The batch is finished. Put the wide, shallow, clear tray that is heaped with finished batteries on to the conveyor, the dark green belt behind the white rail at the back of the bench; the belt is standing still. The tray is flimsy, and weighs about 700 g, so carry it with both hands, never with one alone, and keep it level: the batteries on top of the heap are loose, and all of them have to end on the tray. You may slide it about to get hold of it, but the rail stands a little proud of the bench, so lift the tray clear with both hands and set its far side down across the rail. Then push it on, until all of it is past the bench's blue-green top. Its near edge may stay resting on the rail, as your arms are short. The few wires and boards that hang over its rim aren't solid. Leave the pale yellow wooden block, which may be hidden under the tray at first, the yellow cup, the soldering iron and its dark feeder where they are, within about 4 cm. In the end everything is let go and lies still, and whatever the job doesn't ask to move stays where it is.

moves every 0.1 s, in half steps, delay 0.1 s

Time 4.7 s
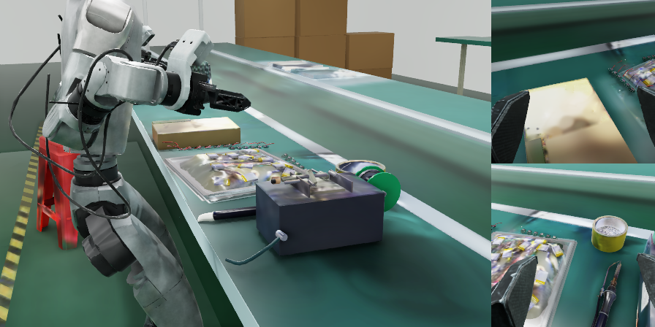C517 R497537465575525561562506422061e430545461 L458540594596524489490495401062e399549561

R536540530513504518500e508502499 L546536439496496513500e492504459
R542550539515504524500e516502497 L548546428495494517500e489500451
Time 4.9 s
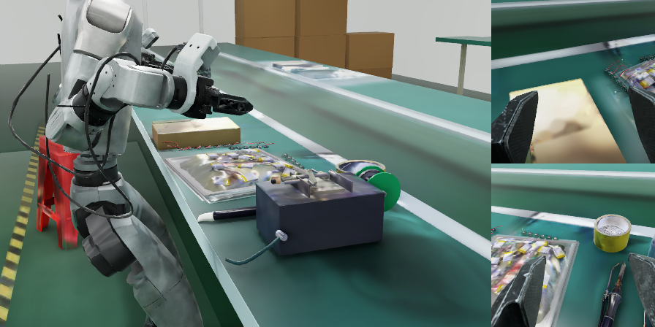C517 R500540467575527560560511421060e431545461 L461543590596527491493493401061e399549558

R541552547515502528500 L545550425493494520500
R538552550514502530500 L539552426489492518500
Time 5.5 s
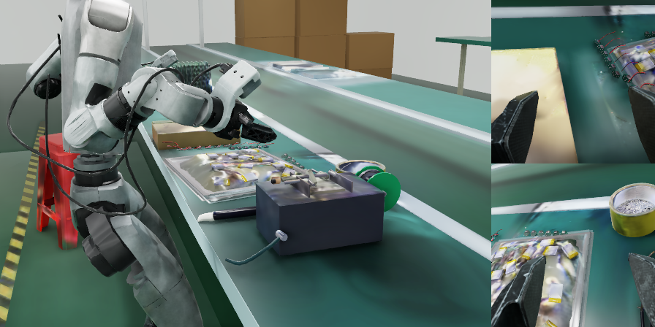C517 R509553479568539562552534422060e440547462 L470558574588547497505484401061e386537562

R518562543494502536500 L537544424471480520500
R514564542490502536500 L542544419470480524500e569564512
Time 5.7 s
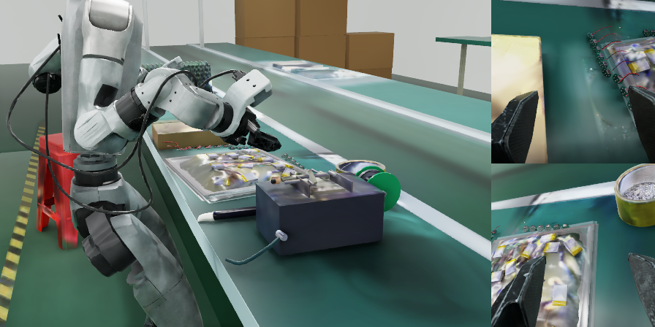C517 R511558483564546562548539421060e444548463 L473562569586550500514477404061e389539566

R510564541488502535500 L541548413469482528500
R505560536486502533500 L541546415469484528500
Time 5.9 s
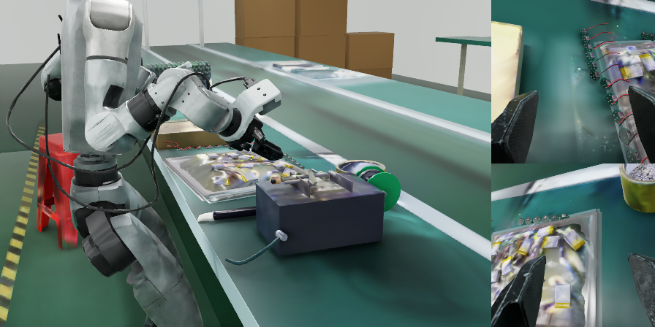C517 R512563486559554560544541420060e447549464 L479565563583555501522469408061e396545566

R504556532485502529500 L540546419473486529500
R500542524488502523500 L533534435480492522500
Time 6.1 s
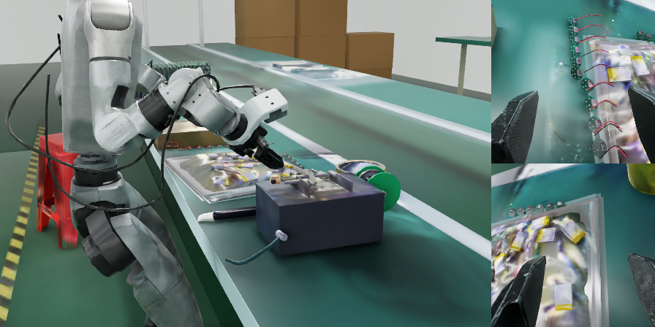C517 R513567489555560558540542419060e449549466 L482567558580560501528464411061e403550563

R499530518491502516500 L523524451487496517500
R499514508495500507500 L509514472494500509500
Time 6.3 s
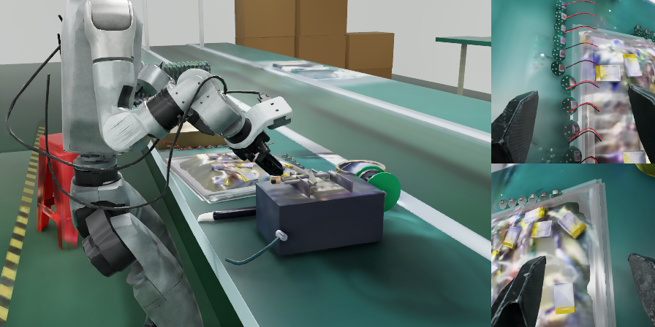C517 R512571491550566555536542417060e452549467 L485571553575566500535461415061e410554559

R503504506 L507502482
R505498503 L502498489
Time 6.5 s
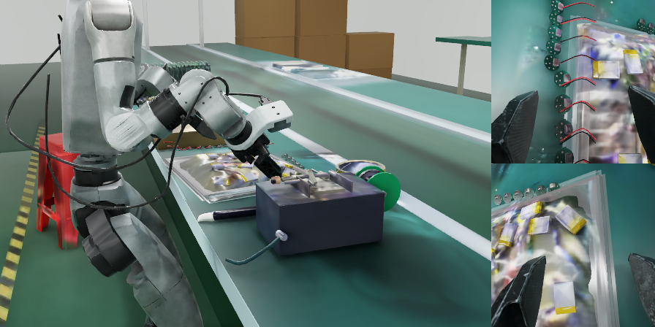C517 R512572491549568555535542416060e452549468 L485572552574568500536461415061e411554558

R505496503 L502494491
R505494503 L502494491
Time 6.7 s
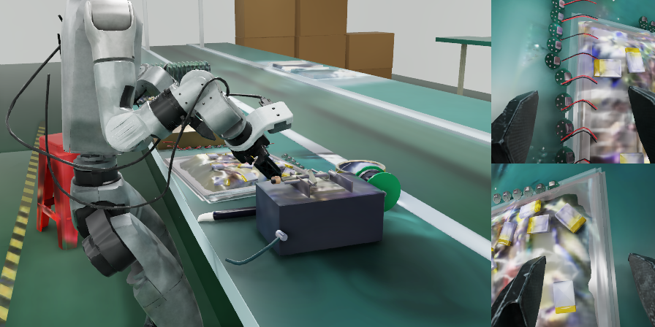C517 R512572491549568555535542416060e452549468 L485572552573568500536461415061e411554558

R507494503 L502494491
R504494501 L502494491
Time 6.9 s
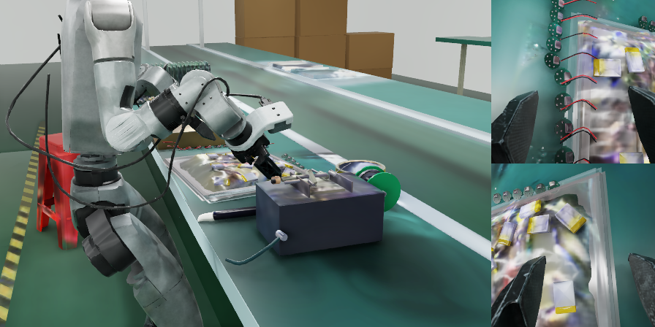C517 R512572491549568555535542416060e452549468 L485572551573568499536460415061e411554558

R504496501 L503494495
L502496498
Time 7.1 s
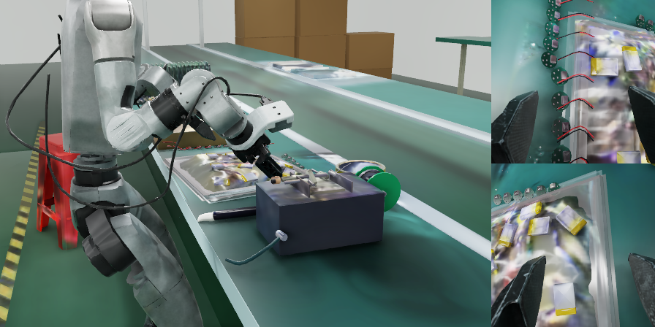C517 R512572491549568555536542416060e452549468 L485572551574567499535460415061e411554558

hold
hold
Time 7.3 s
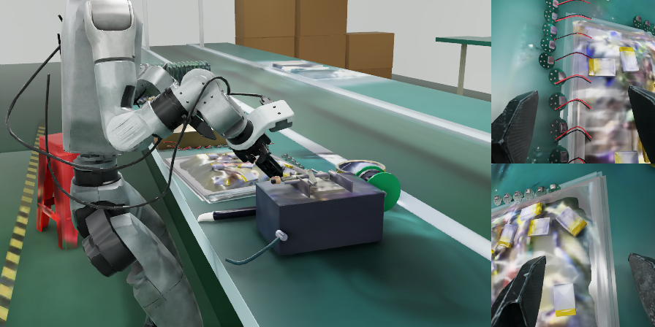C517 R513572491550567555536541416060e452549468 L486571551574567498535460415061e411554558

hold
hold
R495510497502500502472 L499512496502500500479
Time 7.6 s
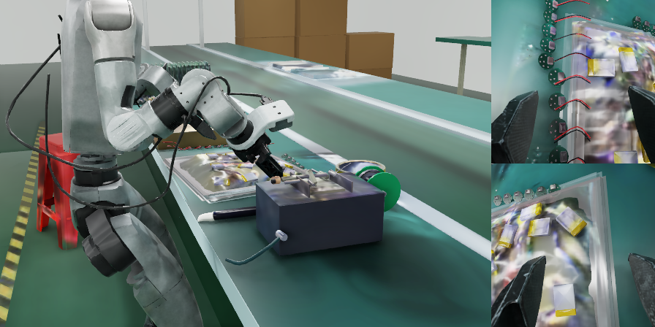C517 R513572491550567555536541416060e452549468 L486571550574567498534460415061e411554558

R493520493504500501472 L498522490502500500479
R488532488507498505483 L498536488502498502488
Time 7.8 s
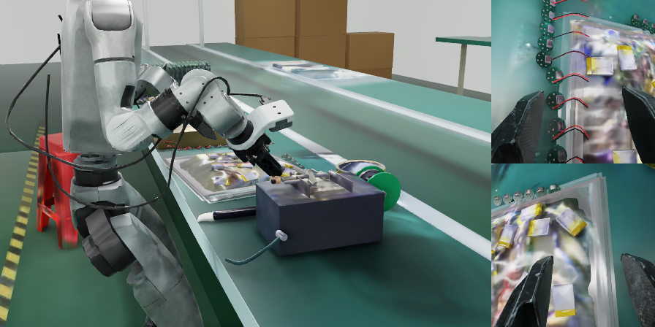C517 R513572491550567555536541416042e452549467 L486572550574567498534460415047e411554557

R488538488509498504500 L497542486
R490536488507498505500 L500540488
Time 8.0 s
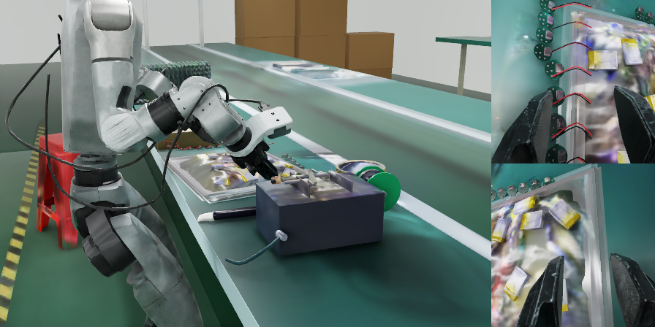C517 R511576489549567556536543417032e450549467 L485576548574567498534460415041e409554556

R493532493507500503500 L500536488
R496526499 L501528494
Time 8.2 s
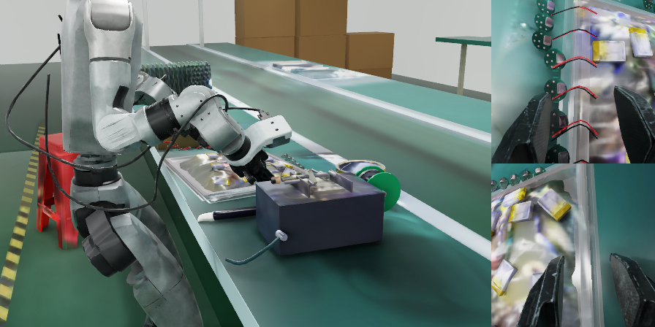C517 R511579488548567557536544418032e448549466 L485579547574567499534460415041e408554555

R496522501 L499524496
R496516503 L500516500
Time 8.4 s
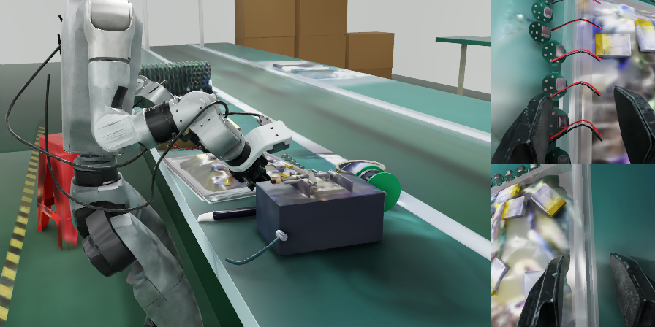C517 R511580488548566557536545418032e448549466 L485581547574567499534460415041e407553555

R496512501 L498512500
R496508501 L498508502
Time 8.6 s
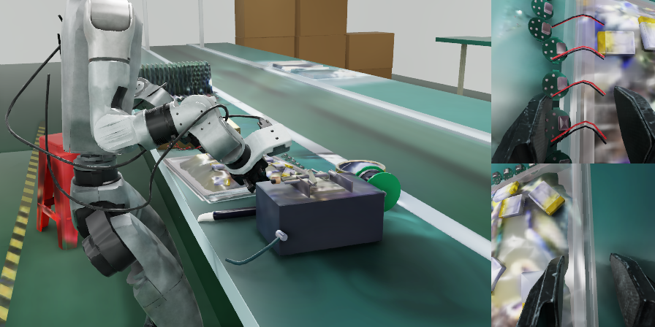C517 R511581488548566558536545418032e448549466 L485582547574567499535460415041e407553555

R496506501 L498506502
R496504501 L498506502
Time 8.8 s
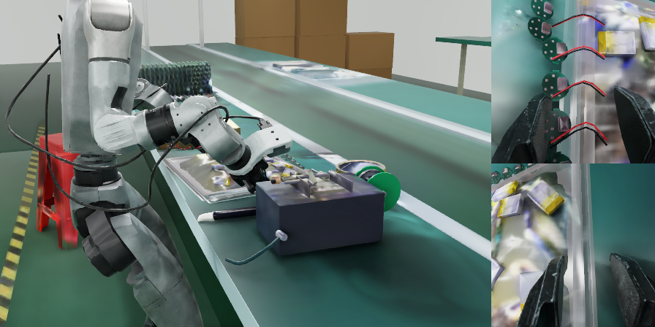C517 R511581488548566558536545418032e448549466 L486582547574567499534460415041e407553555

R494504501 L496504501
R494504501 L496506501
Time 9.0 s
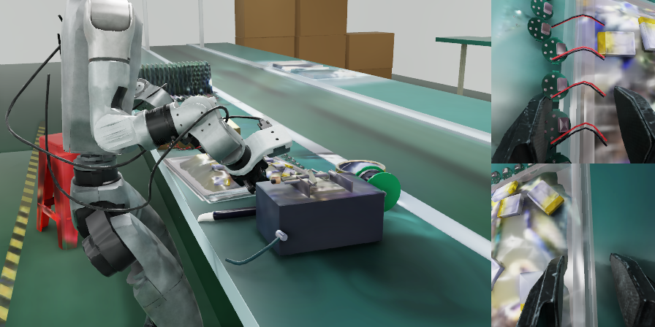C517 R511581488548566558536545418032e448549466 L486582547575567499534460415041e407553555

R496504501 L496504501
R498502498 L496504501
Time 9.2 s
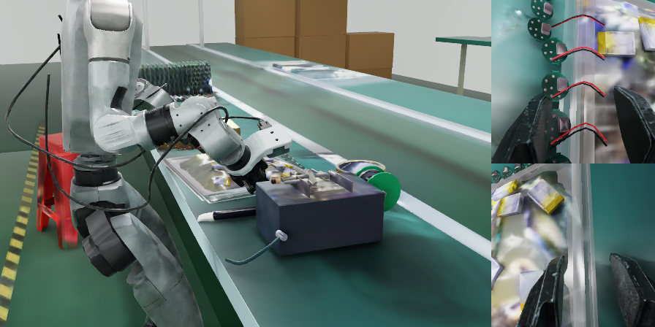C517 R511582488548566558536545419032e447549466 L486582547575567499534460415041e407553555

R498502498 L496504501
R498502498 L496504501
L498504500
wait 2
L498504500
R498504498500500500468 L498504500502500502460
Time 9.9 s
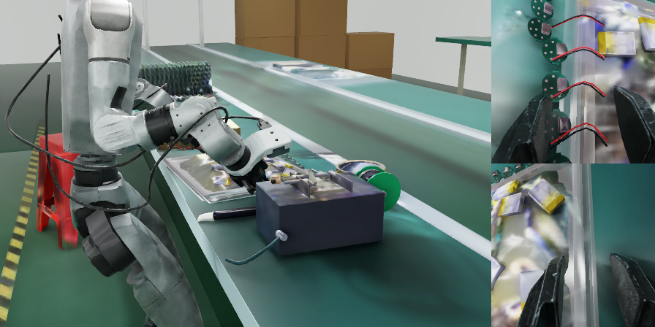C517 R511582488548566558536546419032e447549466 L486582547575567499534460415040e407553555

R498506498500500500468 L498506500502500502460
R504500501500498498482 L500502498500500500474
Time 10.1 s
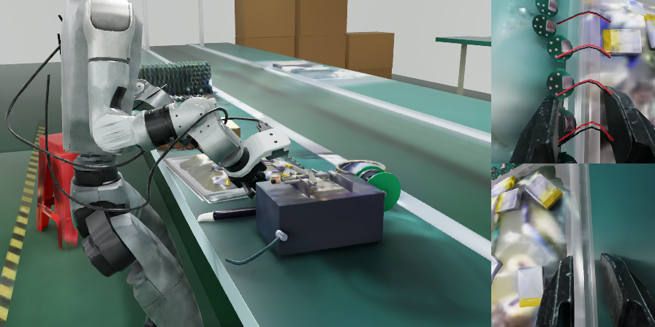C517 R510582488547566559536547419014e447549466 L485583547574568500535461415021e407553555

R504500499498500498486 L502500498500500498480
R504500499498500498486 L502500498500500498480
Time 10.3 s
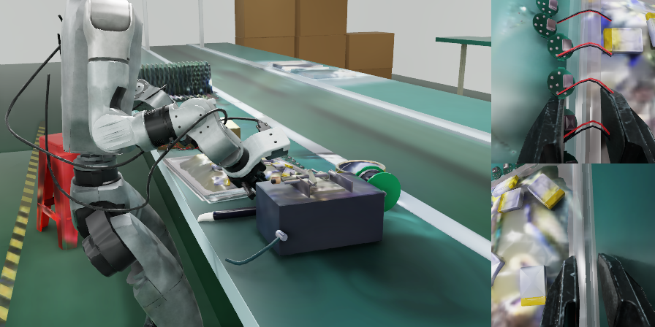C517 R510582488547566559536547419014e447549466 L485583547574568500535462415021e407553555

R504500499498500498486 L502500498500502498480
R504500499
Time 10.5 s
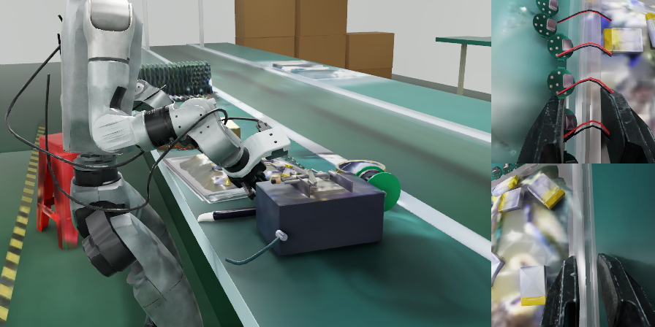C517 R510582488547566559536547419014e447549466 L485583547574567500535462415021e406553555

R504500499
R504500499
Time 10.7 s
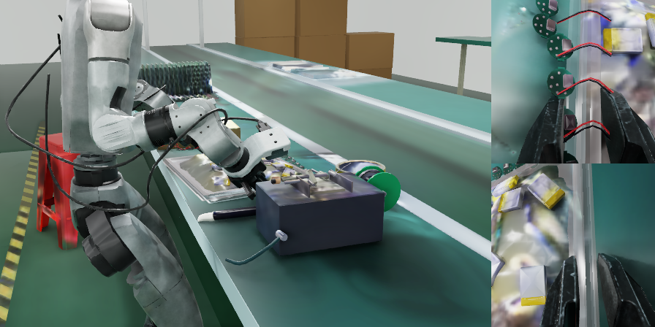C517 R510582488547566559536547419014e447549466 L485583547574567500535462415021e406553555

R504500499
R504500499
R504500499
R504494501 L502494498
R504490501 L502490498
R504482501 L504480497
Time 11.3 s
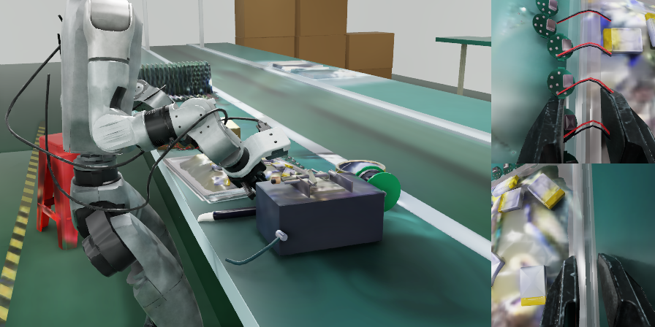C517 R510582488547566559536547419014e447549466 L485583547574567500535462414021e406553555

R505474503 L506472497
R509464504 L510464500
